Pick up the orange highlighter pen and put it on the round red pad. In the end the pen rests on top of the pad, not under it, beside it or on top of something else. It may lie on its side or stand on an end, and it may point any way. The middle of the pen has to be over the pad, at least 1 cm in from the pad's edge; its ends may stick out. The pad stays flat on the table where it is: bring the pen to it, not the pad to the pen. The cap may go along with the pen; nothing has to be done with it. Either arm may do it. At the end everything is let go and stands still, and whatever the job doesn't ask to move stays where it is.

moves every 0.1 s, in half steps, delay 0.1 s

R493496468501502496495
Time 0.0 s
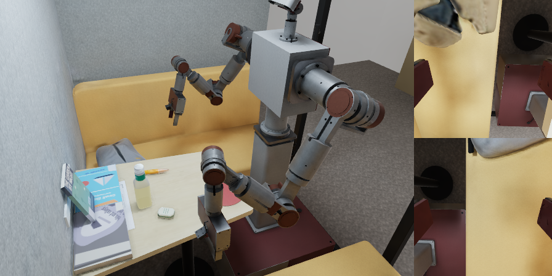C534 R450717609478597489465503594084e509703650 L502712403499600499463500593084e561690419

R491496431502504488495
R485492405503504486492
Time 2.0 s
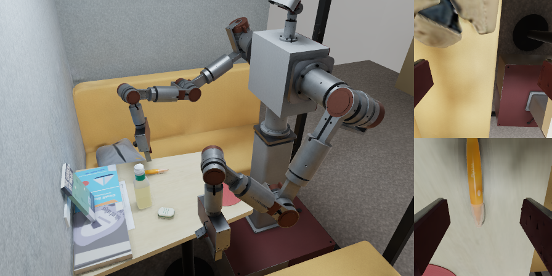C534 R430716528512599499488502599056e479661582 L502712403499600499463500593084e561690419

R507504498
R505502498
hold
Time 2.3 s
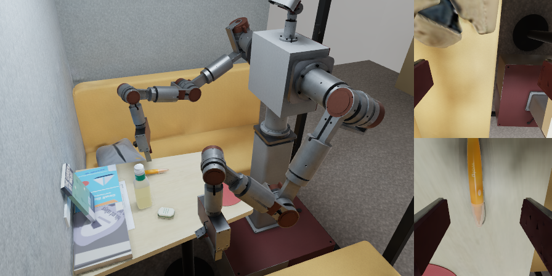C534 R431716528513599499488502599056e479661582 L502712403499600499463500593084e561690419

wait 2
R506530494
R513560488500496500500
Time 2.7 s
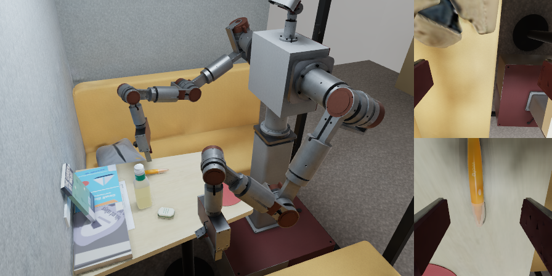C534 R431718527513599499488503599056e480662582 L502712403499600499463500593084e561690419

R515568488
R512566490499498497500
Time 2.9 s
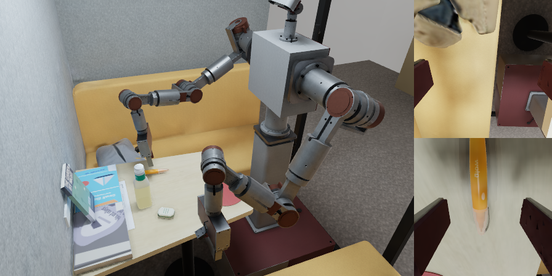C534 R433726526513599499486502599056e481663582 L502712403499600499463501593084e561690419

R511554493
R508542496
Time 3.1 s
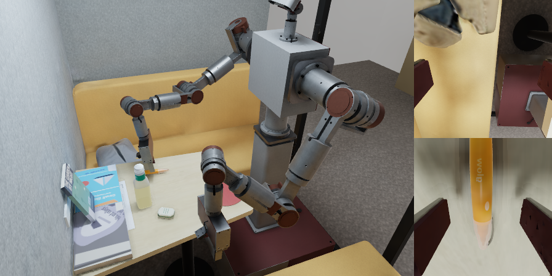C534 R434732525514599499486502599056e482664582 L502712403499600499463501593084e561690419

R505530498500500500489
R504522499500500500489
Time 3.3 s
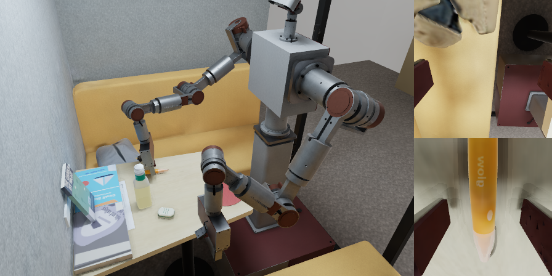C534 R434735525514599499486503599052e482665582 L502712403499600499463500593084e561690419

R503512499500500500460
R500506500500498500462
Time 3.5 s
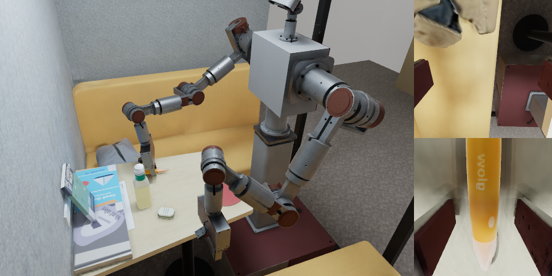C534 R435737525514599499486503599028e483666582 L502712403499600499463500593084e561690419

R500502500500498500481
R500500500500500500489
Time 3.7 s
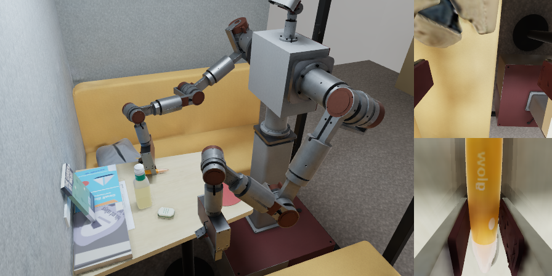C534 R435737525514599499485503599021e483666582 L502712403499600499463501593084e561690419

R500500500500500500489
R500500500500500500489
R503474499
R508448496
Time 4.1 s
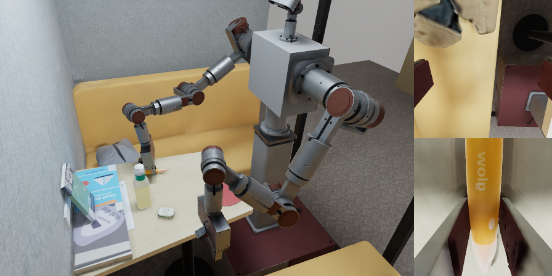C534 R435736525514599499485503599021e483666582 L502712403499600499463501593084e561690419

R534434489
R556426482497502501490
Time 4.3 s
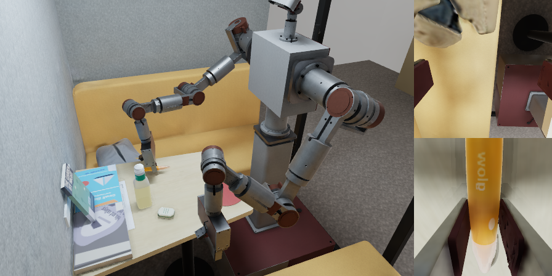C534 R438728523514599499486503599021e485667581 L502712403499600499463501593084e561690419

R582446474494502500490
R600468470492502499490
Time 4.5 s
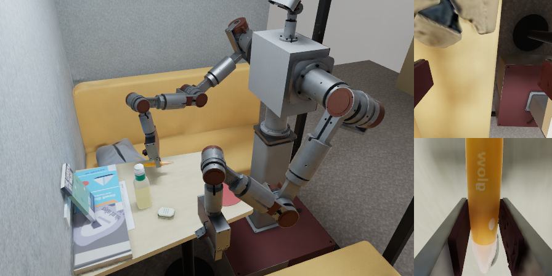C534 R446721521513599496487506599021e490670579 L502712403499600499463501593084e561690419

R606486466494502500490e556546499
R608498467494500498490e552542504
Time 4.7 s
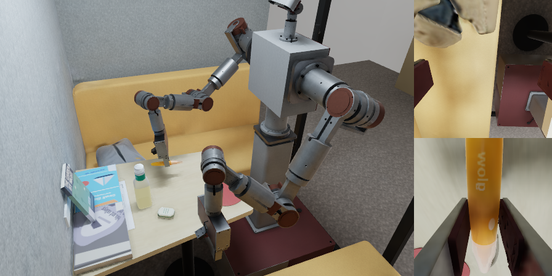C534 R457720517513599494488508599021e496675579 L502712403499600499463501593084e561690419

R608500467492500499490
R610500467492502499490
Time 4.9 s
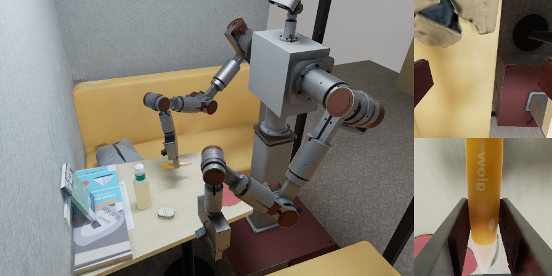C534 R466720515514599492488509599021e501678579 L502712403499600499463501593084e561690419

R610500467494500498490
R608500467494500498490e545526506
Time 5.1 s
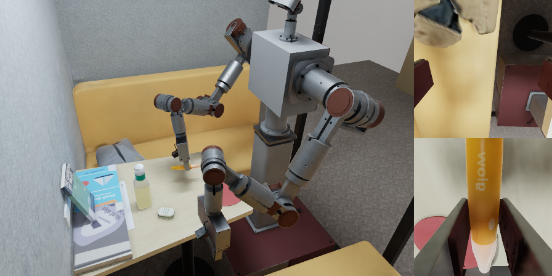C534 R481720510514598489488513598021e510682578 L502712403499600499463501593084e561690419

R608502467492502499490e538528514
R610504467492500499490
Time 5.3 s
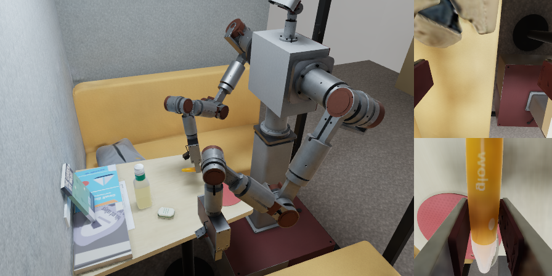C534 R493720506514598486490516598021e516685579 L502712403499600499463501593084e561690419

R605520470
R596532471496500499490e532522518
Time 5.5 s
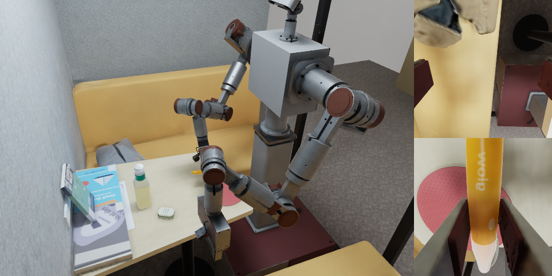C534 R504721502515598484490518598021e521688580 L502712403499600499463501593084e561690419

R562544482
R531552492
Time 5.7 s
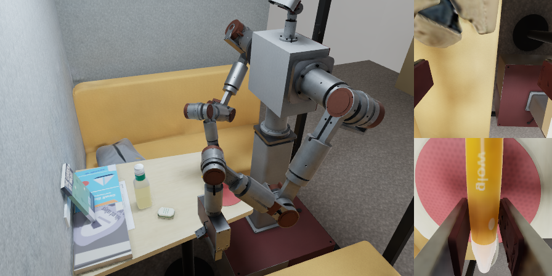C534 R512725500515597482489520598021e524690581 L502712403499600499463501593084e561690419

R513530498e496512518
R504506501e486504510
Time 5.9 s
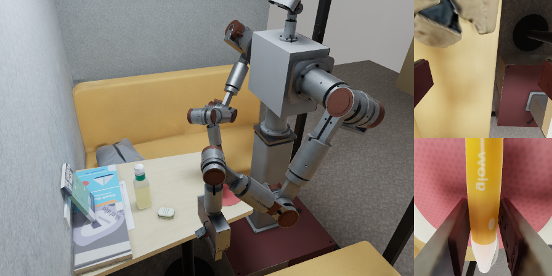C534 R514730500516597483490519598021e524691582 L502712403499600499463501593084e561690419

hold
hold
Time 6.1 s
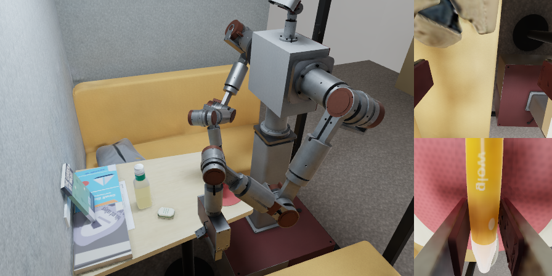C534 R514730500515597483490519598021e524691583 L502712403499600499463501593084e561690419

hold
R502514501
R499528502497502501490
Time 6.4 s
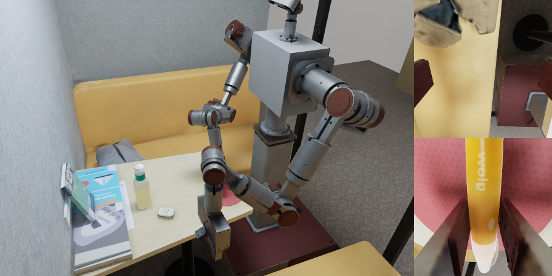C534 R513730499515597482490519598021e524692583 L502712403499600499463501593084e561690419

R499526502
R501524503e472506518
